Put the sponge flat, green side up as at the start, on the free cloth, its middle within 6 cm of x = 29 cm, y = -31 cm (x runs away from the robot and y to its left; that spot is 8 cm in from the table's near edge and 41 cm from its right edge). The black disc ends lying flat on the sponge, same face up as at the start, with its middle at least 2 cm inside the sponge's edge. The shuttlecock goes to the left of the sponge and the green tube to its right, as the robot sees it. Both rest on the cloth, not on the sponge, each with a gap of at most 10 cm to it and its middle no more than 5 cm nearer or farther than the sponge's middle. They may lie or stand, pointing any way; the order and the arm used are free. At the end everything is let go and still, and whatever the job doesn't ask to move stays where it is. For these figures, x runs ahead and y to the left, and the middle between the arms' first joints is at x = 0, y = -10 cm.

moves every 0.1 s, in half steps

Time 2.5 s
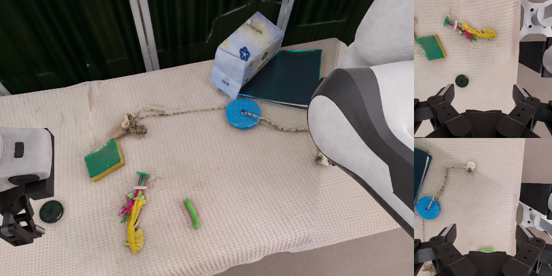C563 R548638318499600502521502402085e573556200 L424641288500600498520498402085e450555173

R486512497498484500460 L499512512502496500500
R471524493494466499460 L500522525502492500500
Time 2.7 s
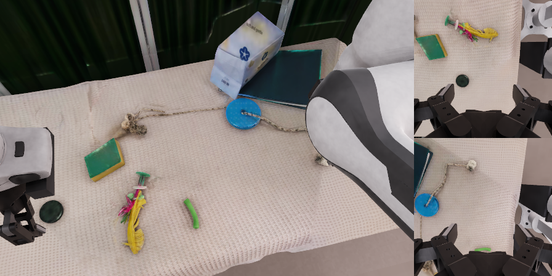C563 R547639317499600501530501404078e574555201 L424642289500600499522499402085e450555175

R439552488497454497460 L502552554502488500500
R419570487500448500469 L501570572500484500500
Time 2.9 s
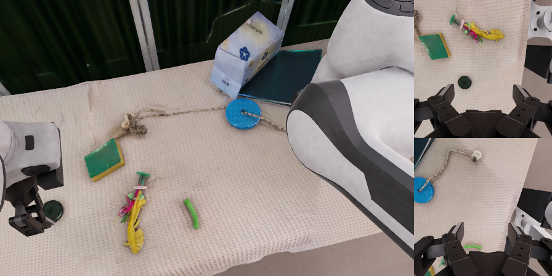C563 R540645316500600499547499412059e575554204 L424648294500600500527500404085e448552182

R402588479502440500478 L501586593500482500500
R396592478500436502488 L499588598500482500500
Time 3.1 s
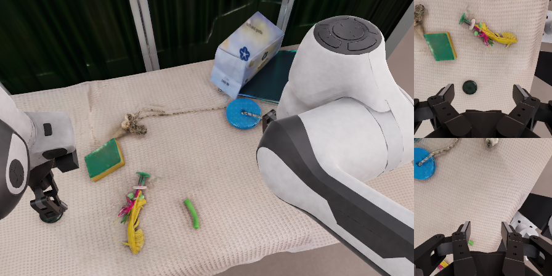C563 R530654313500600500566500425043e576552210 L424657304500600499533499406085e446548196

R392592481500432500500 L500588603500482500500
R392592481500430500500 L501590601500482500500
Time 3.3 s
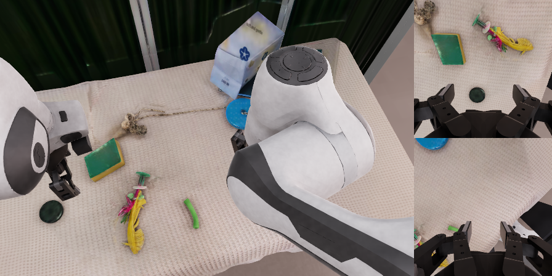C563 R519664310501600500583499445042e574549218 L425666314500600499539499408085e443547211

R392590479500430502500 L501590601500482500500
R394590479500430502500 L499592598500482500500
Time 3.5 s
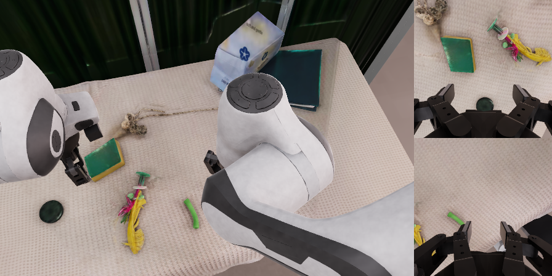C563 R508673308501600500595499469042e568548228 L425676324501600499546499411085e440549226

R395592482500432502500 L499596592500482500500
R397596482500434500500 L498598588500484500500
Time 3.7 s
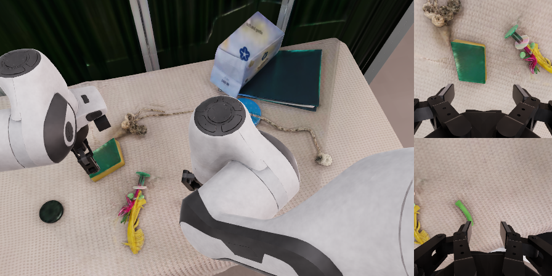C563 R497683305500600500600500494042e560547239 L425686333501600499551499414085e437553240

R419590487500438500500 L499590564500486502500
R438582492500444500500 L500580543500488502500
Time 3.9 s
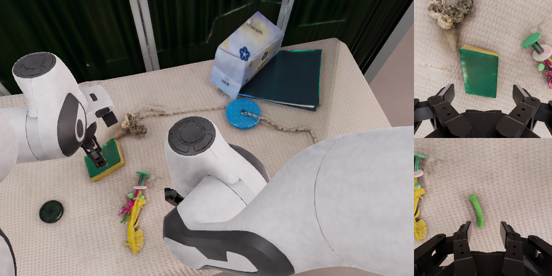C563 R489692304501600500599499516042e551549248 L425696339501600499555499417085e435558250

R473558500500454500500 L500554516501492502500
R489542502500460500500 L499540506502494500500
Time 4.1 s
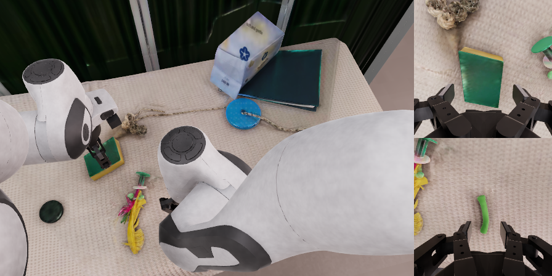C563 R487698303501600500595499532042e546551253 L425701340500600499558499418085e435561254

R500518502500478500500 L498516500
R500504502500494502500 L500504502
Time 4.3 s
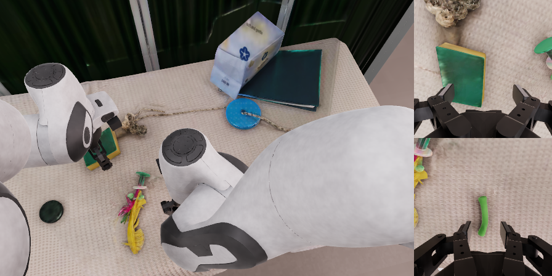C563 R487700304501600500593500538042e545551254 L425702340500600500558499419085e435561255

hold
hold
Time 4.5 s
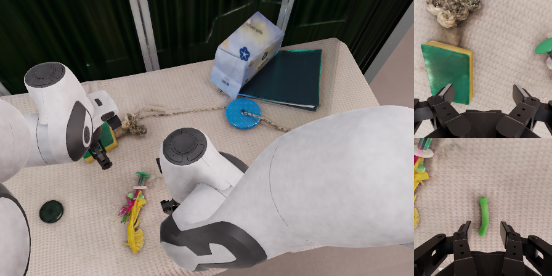C563 R487699304500600500593500538042e545551254 L425702340500600500558500419085e435561255

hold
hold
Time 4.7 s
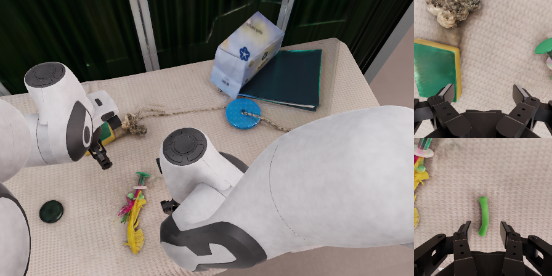C563 R487699304500600500592500538042e545551254 L425702340500600500558500419085e435561255

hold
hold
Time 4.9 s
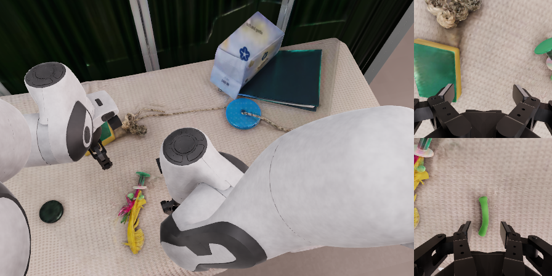C563 R487699304500600499592500538042e545551254 L425702340500600500558500419085e435561255

R500512498 L496502507
R501524496502502499500 L492502517
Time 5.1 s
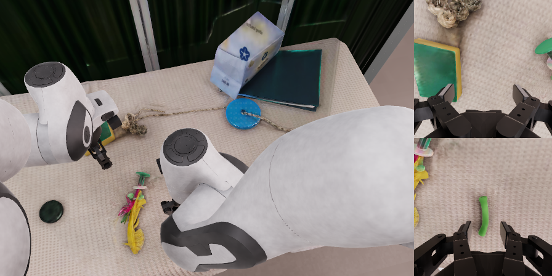C563 R487700303500600500593500538042e544552255 L424702341500600500559500419085e435562255

R500544498 L484502535500498500500
R498552501 L478502548
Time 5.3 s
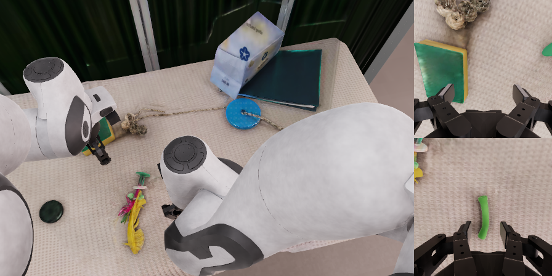C563 R487705303500600500593499537042e542553258 L423702345500600500559500419085e434563257

R499544504 L475502556498496500500
R499530506 L474502558
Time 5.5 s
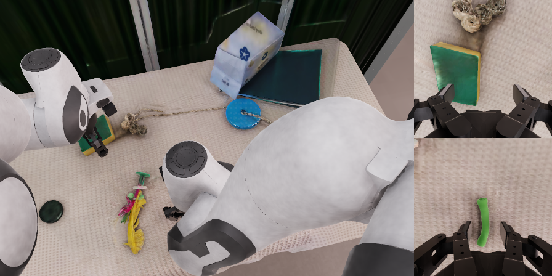C563 R487709303500600500593500537042e539555261 L420702350500600500560500420085e433566260

R498516501 L475502554500496500500
R498514501 L478502548
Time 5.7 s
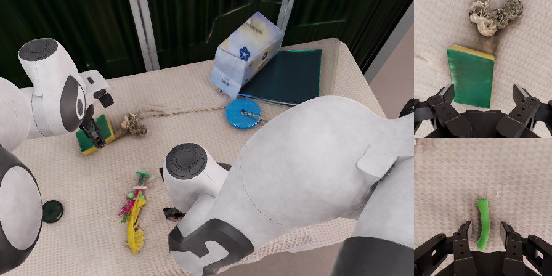C563 R487711303500600500593500537042e538556262 L418702356500600500561500421085e432569263

R498510501500500500460 L484502531
R499506504500500500460 L491500522498498500500
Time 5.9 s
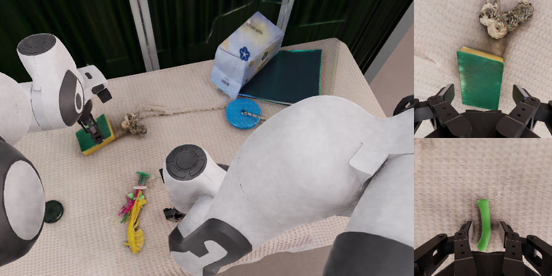C563 R487712303500600500593500537035e537557263 L416703359500600500562500421085e432570265

R500502502500500500460 L496500509
R500500502500500500470 L497500503
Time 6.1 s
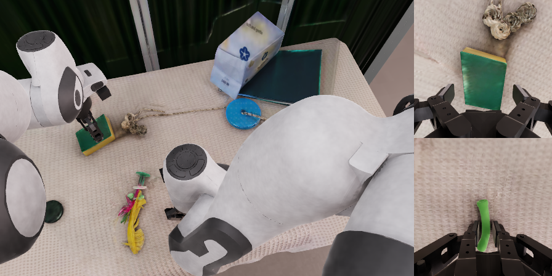C563 R487712303500600500593500537016e537557263 L416702359500600499562499422085e432571266

R500502500500500500479
R500502500500500500488
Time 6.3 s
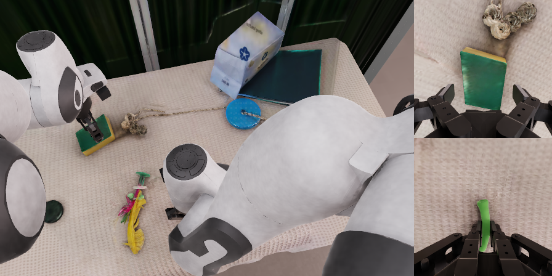C563 R487712303500600500593500537011e537557263 L416702359500600499562499422085e432571266

R500502500500500500489
R500502500500500500489
R500486500 L500518502
R500470500 L500534502502502499500
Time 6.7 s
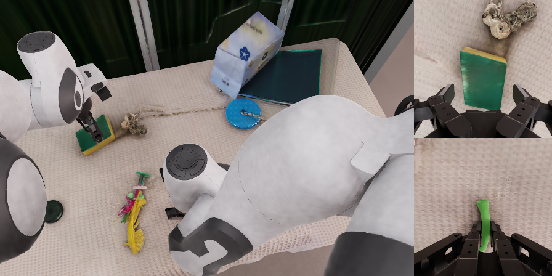C563 R487710303500600500593500537011e538556262 L416704359500600499562499422085e431572266

R512434503 L499546504
R524412502 L500542502
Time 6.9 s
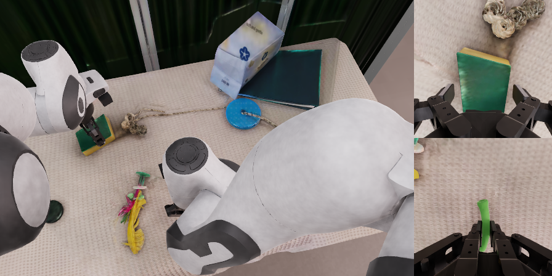C563 R488703304500600501593500537011e543553257 L416709359500600500562499421085e431574268

R572422507 L501526502
R609446509 L501516504
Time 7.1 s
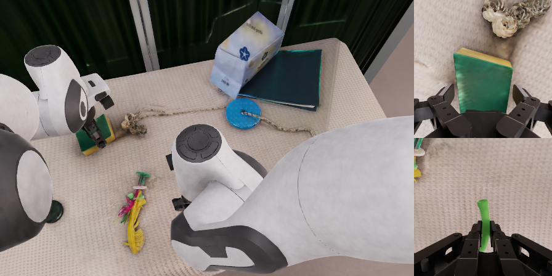C563 R496695304500600500593500537011e552549249 L416712359501600500562499421085e430575270

R634478515 L501506504500500500460
R630486516 L500502502500500500460
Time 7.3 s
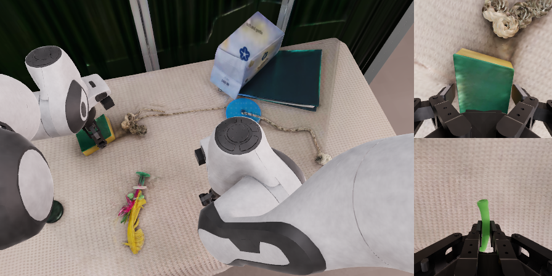C563 R510693306500600500593500537011e558547243 L416712359501600500562499421078e430576270

R626494515 L500500502500500500460
R632498517 L500500500500500500460
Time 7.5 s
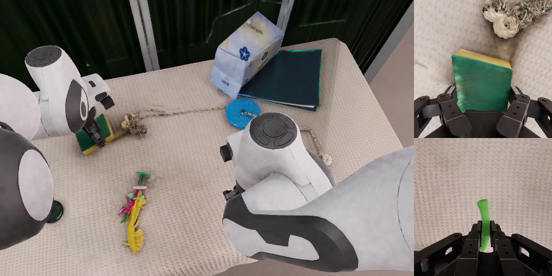C563 R523693308500600500593500537011e563547239 L416712359501600500562499421067e430576270

R634500517 L500500500500500500460
R630500516 L500500500500500500460
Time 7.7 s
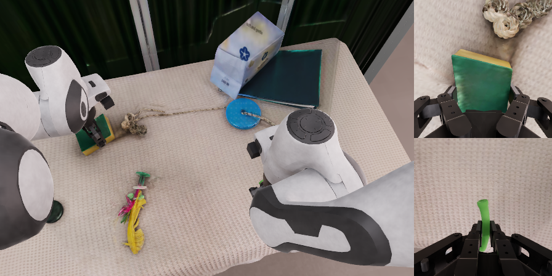C563 R537693309500600500593500537011e567547236 L416712359501600500562499421067e430576270

R628510516 L500500500500500500460
R627520518
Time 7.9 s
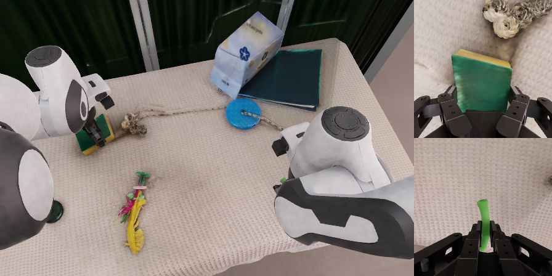C563 R550694311500600500593500537011e569547236 L416712359501600500562499421067e430576270

R602548514
R575568512
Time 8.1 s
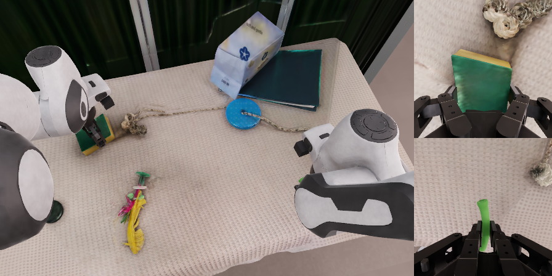C563 R560699312500600500593500537011e569547242 L416712359501600500562499421067e430576270

R531570507
R508556508
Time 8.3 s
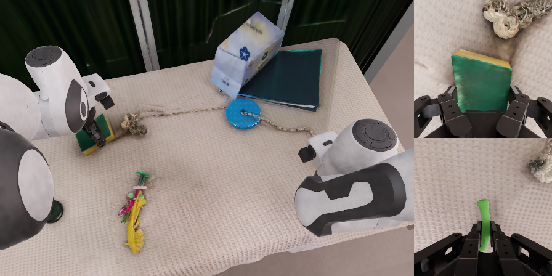C563 R563707312500600500593500537011e566549254 L416712359501600500562499421067e430576270

R493532504
R498524501
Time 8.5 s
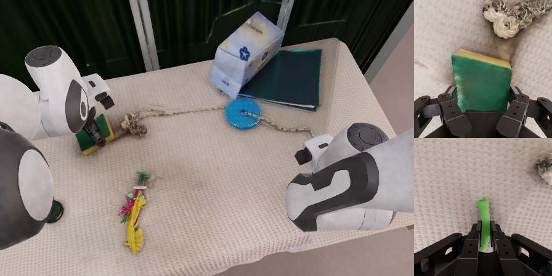C563 R563710312500600500593500537011e563550259 L416712359501600500562499421067e430576270

R501514502
R499508504
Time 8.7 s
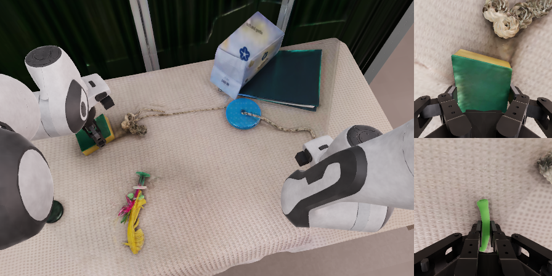C563 R563711312500600500593500537011e561551261 L416712359501600500562499421067e430576270

R497502503498500500525
R500500502498500500525
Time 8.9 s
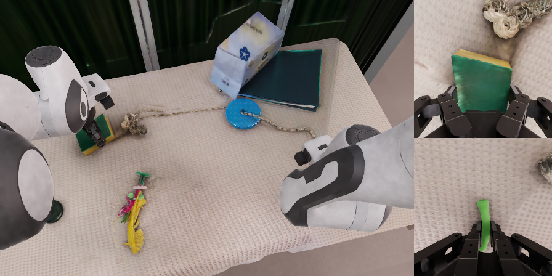C563 R563711312500600500593500537016e561551261 L416712359501600500562499421067e430576270

R501500502498500500525
R500500502500500500516
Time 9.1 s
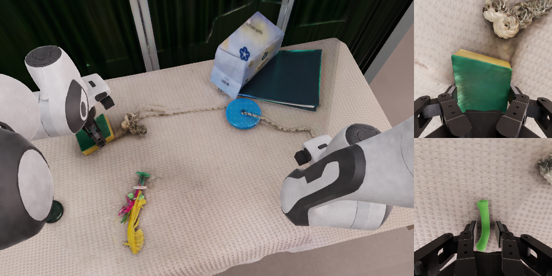C563 R563711313500600500593500537032e561551261 L416712359501600500562499421067e430576270

R500500500500500500508
hold
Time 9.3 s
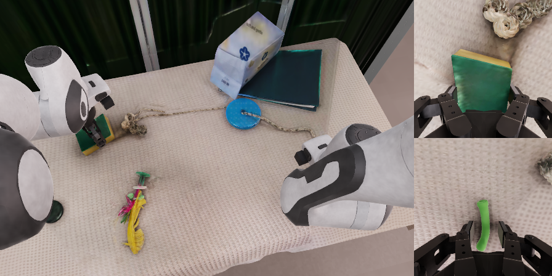C563 R563711313500600500593500537036e561551261 L416712359501600500562499421067e430576270

hold
R500486502 L500482500
R500472502 L500462500500500502490
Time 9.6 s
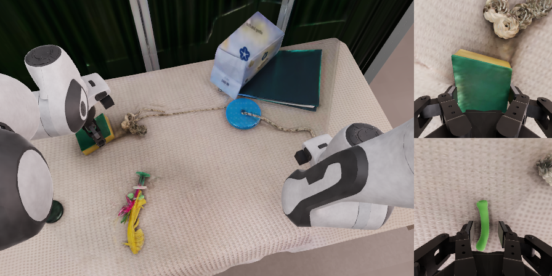C563 R563710313500600500593500537036e563550259 L416711360500600500562500421067e431575269

R499440498 L521426490
R501420496 L540406481
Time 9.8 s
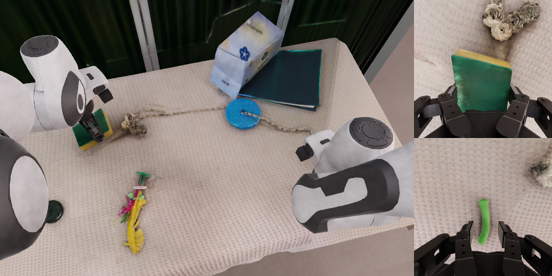C563 R562703313500600500593500537036e568548250 L418702359500600500562500421067e432570265

R530402503 L585424460
R555398511 L613454447
